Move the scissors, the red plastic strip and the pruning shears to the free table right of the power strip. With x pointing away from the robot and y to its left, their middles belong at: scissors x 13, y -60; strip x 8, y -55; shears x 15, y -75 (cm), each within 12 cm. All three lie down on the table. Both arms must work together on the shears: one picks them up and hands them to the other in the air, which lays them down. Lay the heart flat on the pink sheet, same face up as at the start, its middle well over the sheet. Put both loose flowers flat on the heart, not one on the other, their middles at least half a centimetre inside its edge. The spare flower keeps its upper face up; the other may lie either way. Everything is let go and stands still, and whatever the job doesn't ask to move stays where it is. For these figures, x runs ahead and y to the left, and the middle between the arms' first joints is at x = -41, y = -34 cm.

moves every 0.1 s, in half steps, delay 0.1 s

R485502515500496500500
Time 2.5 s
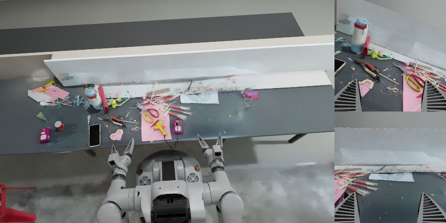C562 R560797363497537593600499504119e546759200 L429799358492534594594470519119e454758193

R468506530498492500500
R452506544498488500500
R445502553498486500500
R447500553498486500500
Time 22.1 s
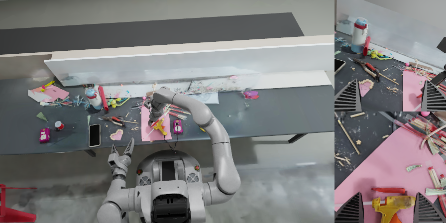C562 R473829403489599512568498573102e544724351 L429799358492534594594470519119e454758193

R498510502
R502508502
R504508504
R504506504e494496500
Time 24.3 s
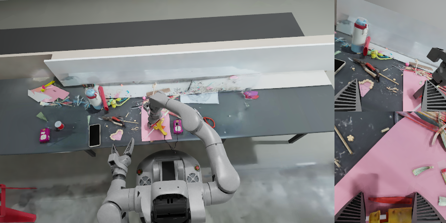C562 R471842404491599510569499572094e534733347 L429799358492534594594470519119e454758193

R504502504502502498494
R504502504
hold
hold
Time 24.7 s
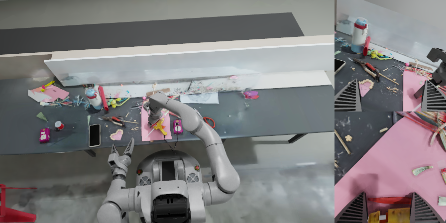C562 R471842405492599511570498572087e534733347 L429799358492534594594470519119e454758193

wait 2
R502502500500500500495
R502502500500500500495
R502502500500500500494
R504502502
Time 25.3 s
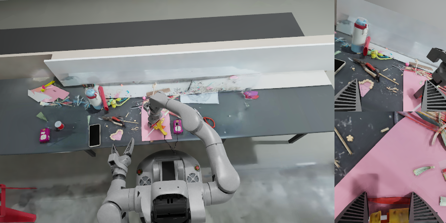C562 R471842405491599510570499572082e534733347 L429799358492534594594470519119e454758193

R504502502
R504502502
R504500502
R504496502
R504490502
R504484502
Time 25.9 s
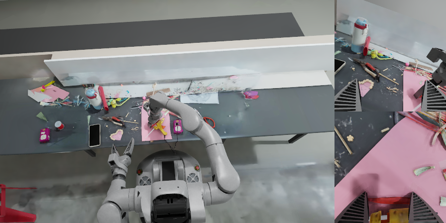C562 R471842405491599510570499572081e535733347 L429799358492534594594470519119e454758193

R502464502500500500495
R502450500500500500507
R502448502
R502454502
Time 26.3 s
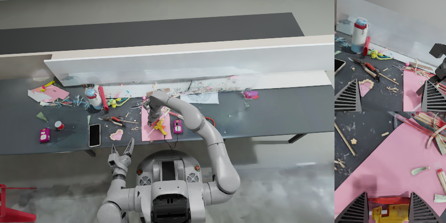C562 R471836405491599511569499572081e536730348 L429799358492534594594470519119e454758193

R502472502
R502488502
R502496500
hold
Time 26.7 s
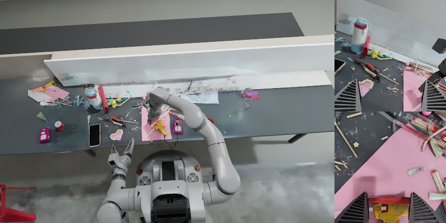C562 R471832405491599511569498572081e537727349 L429799358492534594594470519119e454758194

hold
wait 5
R512480499 L496502508498506506500
R524460497 L491504518496510510500
R542448498 L495500528493514514500e421554524
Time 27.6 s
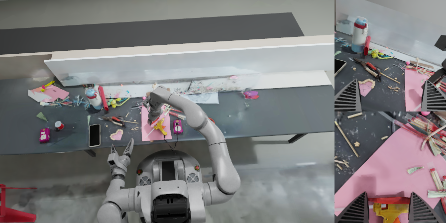C562 R473829404491599510570498572081e539725349 L427800358493536593595473517119e451760195

R552444499500498500500 L494498534493516516500e404556531
R556442499500496500500 L496498534493518518500
R534464500 L499496524498512510500
R540480494500492500500e544462500 L499496524498512510500
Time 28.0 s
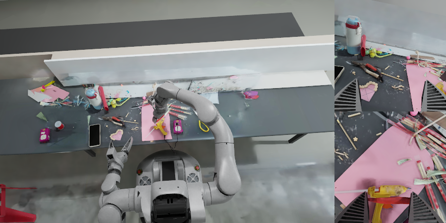C562 R482819404491599510568498573081e550716351 L425801363498540592598483509119e437770201

R557488487500488500500e562458497 L493502524493514512500e432536545
R574482494502486500500 L493502530491516516500e417540558
R550488496502490500500 L495500524495512512500
R552496493500490500500 L495500524495512512500
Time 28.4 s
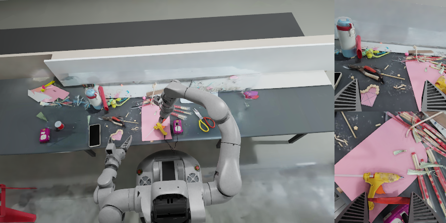C562 R492816401491599509562498578081e561710351 L424802367503544590600492501119e425776209

R563502487500486500500 L491506524493514514500
R575502484500484502500 L489502529491516516500
R551500487498490502500e549478486 L493500522493512512500e432498543
R551502489498490502500e545476484 L493498522495512512500e428486538
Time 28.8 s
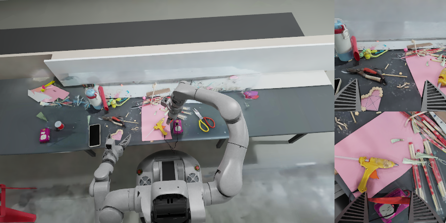C562 R504816399490599508555499584081e573708348 L423803371507549587600500492119e414780218

R559496491502484500500 L487506523493514516500
R573500484500482500500 L485506527491516518500
R549500488500490502500 L491500520495512512500
R549500488500490502500 L491500522495512512500e438466535
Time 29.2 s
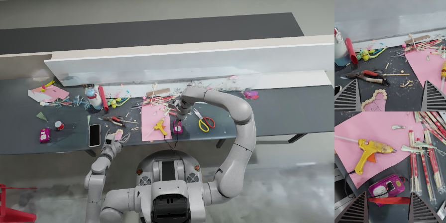C562 R515816396489599507546499589081e583704344 L421805375510554584598509483119e400777227

R563502485500484500500 L489504523493514514500e428452542
R573504482498484500500 L481502529493516518500
R545500488500490502500 L489498521495512514500
R541514488500490502500 L489500521493514514500
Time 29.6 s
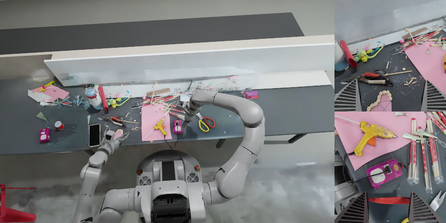C562 R527816394488599506537499593081e593703339 L419806379512559580595516474119e388769235

R551532487500486502500 L489508525491518516500e438428547
R551534485498488502500 L487508525491518516500e440420543
R531546488498492502500 L483506527491520520500
R518564493 L483510529489524521500
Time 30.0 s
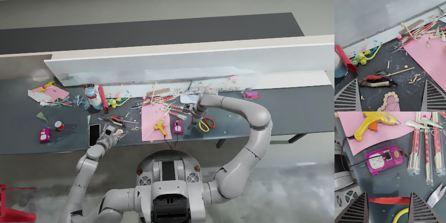C562 R536821392487599505530499595081e599705335 L417807383515564575589524462119e378757243

R510556491e510542500 L485506525493518516500
R508560494e506548502 L485506525493520516494e472418547
R508572492 L485512527489524519494e475406559
R506556492 L487508519491518516500
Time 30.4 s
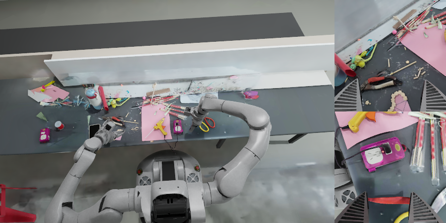C562 R538832392487599505529499596081e601712335 L414809388518571568580530448114e372743252

R500540494 L487508521491518516500
R500542498 L485512527489526517500
R498538498 L478510533487530521493
R498528496 L478510533487530521493e508428573
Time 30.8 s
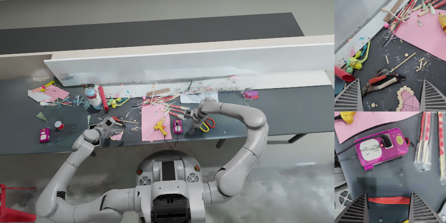C562 R539840391487599504530500596081e600716335 L411813391520578559567534433111e370729263

R500516498500498500515 L478508533489532521492e509458571
R500508500500498500515 L476486547493532522500
R500490498500498500510 L477466559497532520493
R500478496 L479464563497534520495e501544568
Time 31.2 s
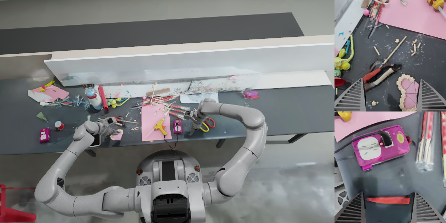C562 R538841391487599504529500596094e600717336 L408822392520587544547531418100e371723276

R502458496 L481468565493538522492e504556576
R504448496 L493472564493538520495e510548583
R502454498e508488492 L497470560495536516492
R502464498e506494494 L494486546491534514495
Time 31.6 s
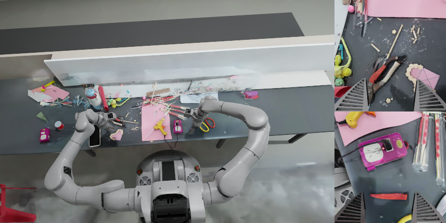C562 R538835391487599504528500596094e601714335 L403823397516593533525529408090e372730288

R502484496 L490498538489532513492
R502496496 L490498536489532515495
L482484543493532516492
L481472553495532516495
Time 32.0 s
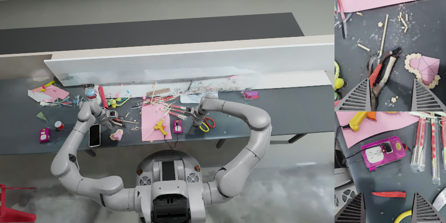C562 R539830391487599504529500596094e602713334 L400829400511598517496518402078e376728304

L486478549493530516492
L490478548495528514495
L496476540500520508500
L497492526496516508495
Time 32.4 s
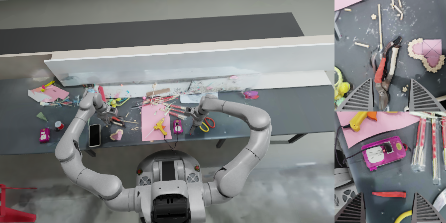C562 R538830391487599504529500596094e602713334 L396828405504599510477510403069e383720316

L493502516494516508494e534480540
L497496520496514506500
L499496518498512506500
L498502510498510506500
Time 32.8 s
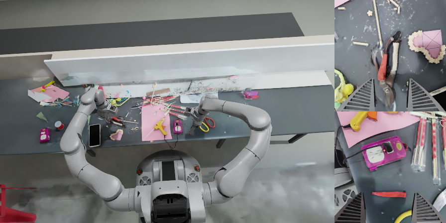C562 R538830391487599504528500596094e602713334 L394828408500600506467506406063e389717323

L496502508496510504500
L494504506496510504500e533478528
L500502510496510506500e535476530
L501484520502506504500
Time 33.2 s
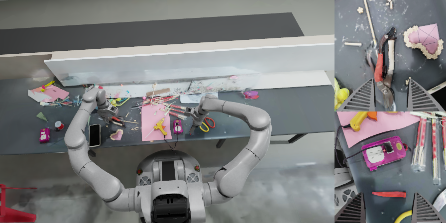C562 R538830391487599504528500596094e602713334 L393831408496600502460500408063e394715329

L505490510
hold
hold
hold
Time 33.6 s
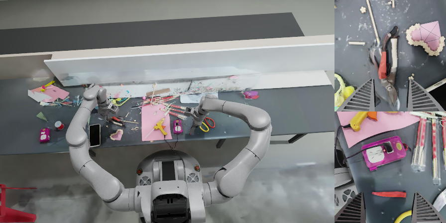C562 R538830391487599504528500596094e602713334 L393829410495600502458500409063e397713330

Le517476511
Le535456520
L503478520e547444524
L507478522e557448527
L512470531508500496500e567450529
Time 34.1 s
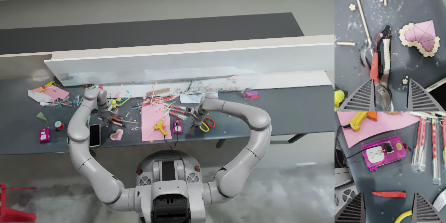C562 R538830391487599504528500596094e602713334 L391834406494600498458496409063e401708333

L516458545512500495500
L516456549512498495500
L510474531508496494500
L505486516506498496500
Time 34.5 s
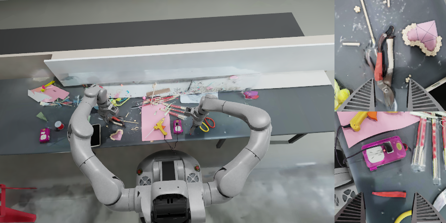C562 R538830391487599504528500596094e602713334 L393831409495600501458498409063e407704336

L496492506
L490500494
L490504494
L492504496
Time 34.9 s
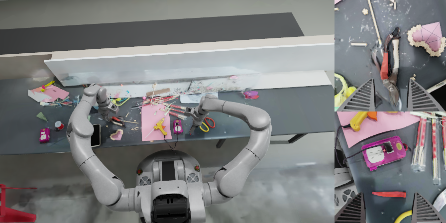C562 R538830391487599504528500596094e602713334 L394829411496600503458501409063e408702336

L494504496
L498502498
hold
hold
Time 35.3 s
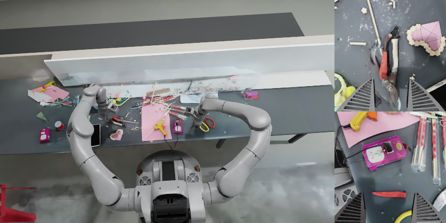C562 R538830391487599504528500596094e602713334 L393829411496600503458501409063e408703336

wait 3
L500520504500504500500
L500540510500508500500
L500556508498508500495
L500560506498508502495
L500554500
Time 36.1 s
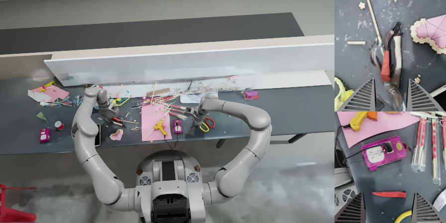C562 R538830391487599504528500596094e602713334 L393836413496600503455501411059e411709339

L500542496
L500528496
L500520498
L500512500500500500495
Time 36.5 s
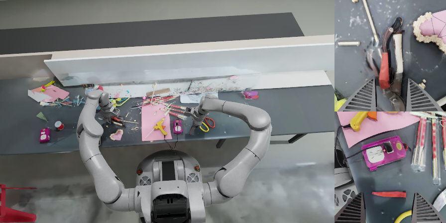C562 R538830391487599504528500596094e602713334 L393843413496600503454501411058e414716341

L500506498500500500495
hold
Le506506502
Le508506502
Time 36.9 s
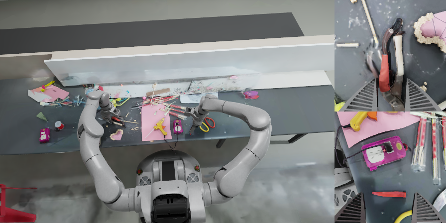C562 R538830391487599504528500596094e602713334 L393844412496600503454501411052e415717341

L502496504
L500500500500502500491
L498500500498502500491
hold
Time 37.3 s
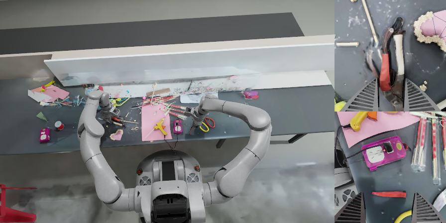C562 R538830391487599504528500596094e602713334 L393844413496600503453501412045e415717341

L504504496e496502498
L502504496e492496498
L494504496
L494502498500498500460
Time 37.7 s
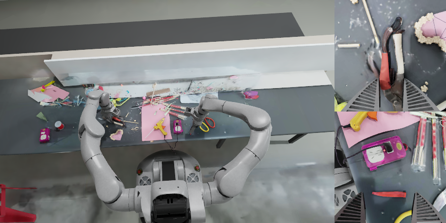C562 R538830391487599504528500596094e602713334 L393844413496600503453501412043e415718341

L500500500500500500460
L500500500500500500460
L500500500500500500460
L500500500500500500460
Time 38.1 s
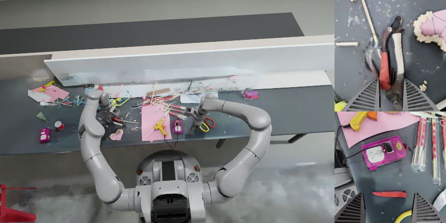C562 R539830391487599504528500596094e602713334 L393844413496600503453500412043e415718341

L500482500
L500466500
L506444498
L514432493
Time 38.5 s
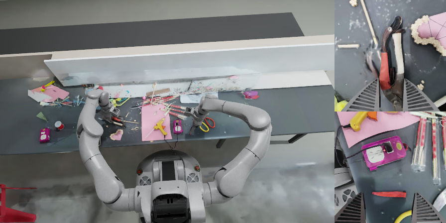C562 R539830391487599504528500596094e602713334 L394841412496600502453500412043e413714340

L518438495
L514448499
L504472498e500466492
L500486502e506482498
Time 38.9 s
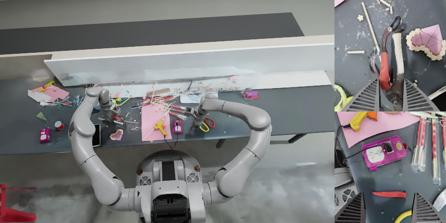C562 R539830391487599504528500596094e602713334 L397832409496600502453500412043e409703337

L505490510
L506494508
L504496506
L506496504
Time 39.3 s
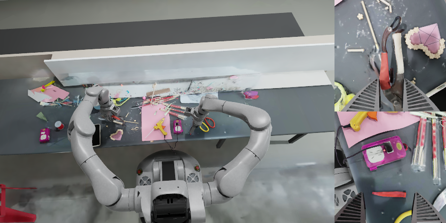C562 R539830391487599504528500596094e602713334 L396831410495600502453500412043e410702337

L504496502
L504496502
hold
hold
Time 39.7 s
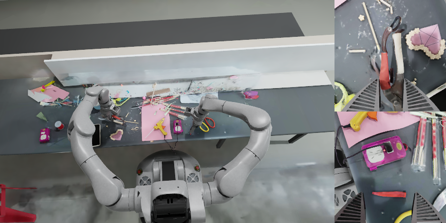C562 R539830391487599504528500596094e602713334 L397830410496600502453500412043e410701337

hold
R496478502 L516490497
R492456506 L532478494
R484436509 L546468492
R475426511 L553464491500498500490
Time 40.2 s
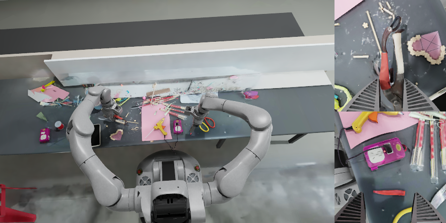C562 R539827391487599504529500596094e602711334 L401829409497600502453501412043e410699336

R475426511 L553466489
R463432512504496506496 L557472491500494498490
R451438518505494512500e502494496 L563478491500490496490
R443442517505492516500e504502496 L566480493500490494490
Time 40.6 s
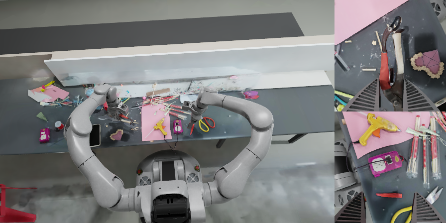C562 R533812393485599505527500596092e600705334 L414822407499600502456501410042e411691334

R441462513505492518494 L568486493498488492490e524478501
R431472515507490522495 L570490495498486492490e526482503
R429476514507488522495 L566492497500486494490
R431482515505488522494 L568492495498484492490
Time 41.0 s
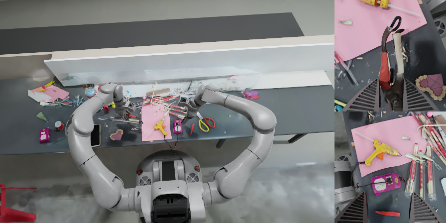C562 R521804396472596507521499598084e601706333 L429820406505600502464503407042e414687334

R431486515507488524495 L568494493498484492490
R435488517507488524494e508538498 L566498495498486492490
R437488515507488522494e504540502 L568498493499486490490
R439494511505490522494 L570498493499484490490
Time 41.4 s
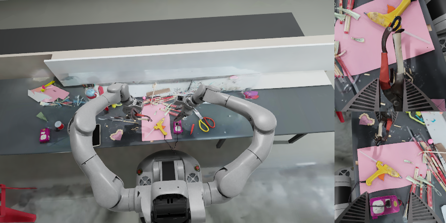C562 R508800399457590508513497599075e602711333 L443818405512599502475505403042e417686334

R439494511505490522494 L567500491498484492490
R453492512503492516494 L561502491498486494490
R468494508501494510494 L550502493498488494490
R476494507504496508500 L540502494498492494490
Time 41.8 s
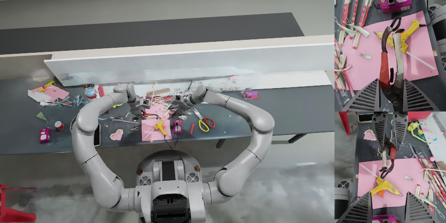C562 R498799400446584508507496600065e602716334 L457817404518598503486506401042e419685335

R480494505504498506500 L532502494498492496490
R484494505502498506500 L526502495498494498490
R486494503 L514504497
R492496504 L512504497500498498490
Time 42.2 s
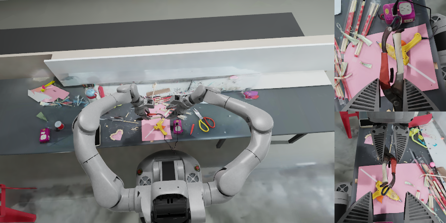C562 R495799401443582508506495600063e602717334 L464816404521598503490505401042e420685335

R494496504 L512502499500496498490
R496496504 L512502497
R496496502 L510502497500496500490
R496498502 L510502497
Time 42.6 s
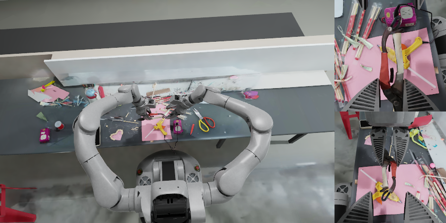C562 R495799401442581507506495600063e602717334 L467816404522597504492506400042e420685335

L508502496498498498490
L510500499
L508502498
L504502498
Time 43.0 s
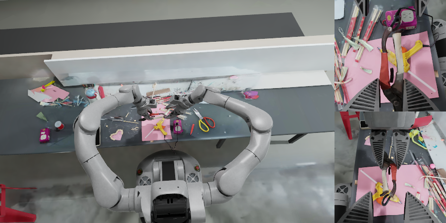C562 R494799401442581507505495600063e602717334 L469816404523597504494506400042e421685335

hold
hold
L500504498
L500502498
hold
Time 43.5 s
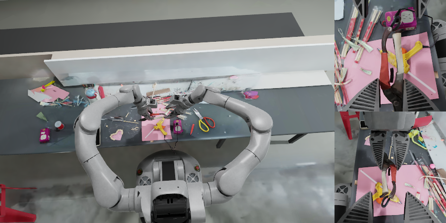C562 R494799401442581507505495600063e602718334 L469816404523597504493505400042e421685335

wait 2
R492510500
R484522501
R480528499500500500494
R482524499500500500494
